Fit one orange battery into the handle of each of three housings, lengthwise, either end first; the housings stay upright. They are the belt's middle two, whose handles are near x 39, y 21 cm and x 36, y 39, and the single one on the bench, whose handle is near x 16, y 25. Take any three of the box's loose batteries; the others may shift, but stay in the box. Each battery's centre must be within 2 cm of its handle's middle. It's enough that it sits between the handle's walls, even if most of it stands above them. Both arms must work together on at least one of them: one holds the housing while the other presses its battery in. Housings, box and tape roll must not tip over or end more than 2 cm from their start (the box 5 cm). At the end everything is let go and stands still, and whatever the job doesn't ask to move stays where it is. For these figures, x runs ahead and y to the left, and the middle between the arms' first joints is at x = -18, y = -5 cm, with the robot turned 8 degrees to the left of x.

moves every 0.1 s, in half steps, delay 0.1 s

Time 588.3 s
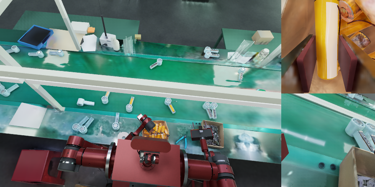C562 R632826356511536593595468501092e635808210 L521843352511599509560500420021e472807291

hold
L500490502
L502478502
L502456502
L502436504
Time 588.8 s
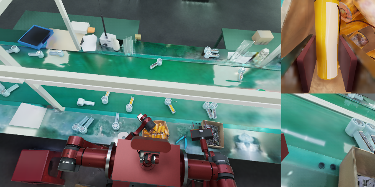C562 R632826356511536593595468501092e635808210 L521840352511599508560500420021e473806291

L504426504
L506426503
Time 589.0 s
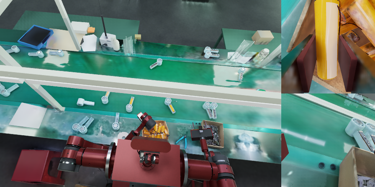C562 R632826356511536593595468501092e635808210 L521833352511599508560500420021e476804293

L504446504
L502466504
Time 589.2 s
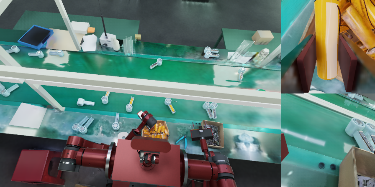C562 R632826356511536593595468501092e635808210 L522826352511599508560500420021e479801295

L502484500
L502496500
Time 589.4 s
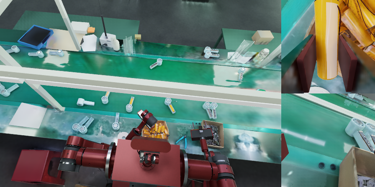C562 R632826356511536593595468501092e635808210 L522823353511599508560500420021e480800296

hold
hold
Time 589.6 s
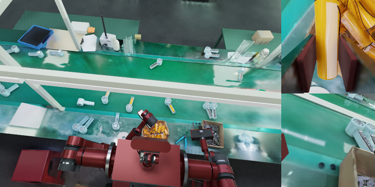C562 R632826356511536593595468501092e635808210 L522823353511599508560500420021e480799296

L498500500e496502502
L492504503500494500490e489508507
L485506506502486500490e477516512
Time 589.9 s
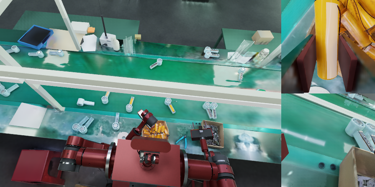C562 R632826356511536593595468501092e635808210 L522823353511599508561500421021e480800297

L473510509502482500490e466524520
L465514514502478498490e457528527
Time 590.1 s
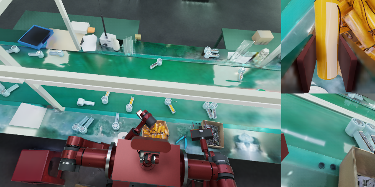C562 R632826356511536593595468501092e635808210 L520824353511599510566500425021e477802298

L459514516502474498490e447530534
L454514517502470500490e440530538
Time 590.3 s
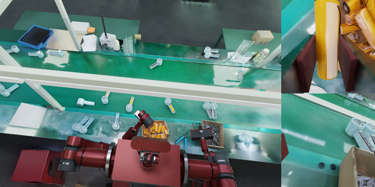C562 R632826356511536593595468501092e635808210 L516825355511599511573500432021e472805301

L448514520502468500490e432528543
L442512520502468498490e426526546
